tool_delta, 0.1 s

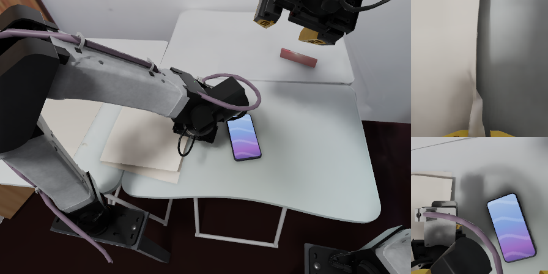R 103 228 333, -19 84 51, 93 33 -19, 52. L -73 520 369, -18 82 54, 93 32 -19, 9. Camera 554, -7 84 54, 100 8 0

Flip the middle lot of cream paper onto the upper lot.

R500500500500500500499 L500500500500500500491
